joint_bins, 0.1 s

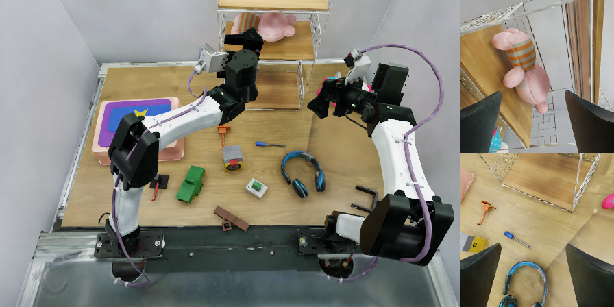R joints -12 69 59 -24 -39 -9, 345 -276 243, 76 47 -44, 42 -88 -22, 82. L joints -50 119 100 21 -57 -74, 486 -59 332, 99 15 2, 2 -25 97, 81. Camera -167 -19 861, 49 2 -87, -1 -100 -2

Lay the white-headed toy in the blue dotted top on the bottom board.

127 134 131 128 127 122 255 128 128 128 128 128 128 254
